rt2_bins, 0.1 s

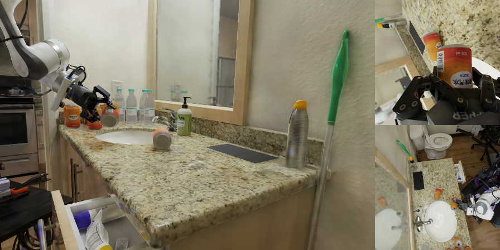R 400 -238 111, 32 -77 -55, 1 59 -81, 65. Camera -294 -838 211, 92 38 -15, 38 -92 3

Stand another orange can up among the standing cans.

0 138 143 125 132 116 132 177
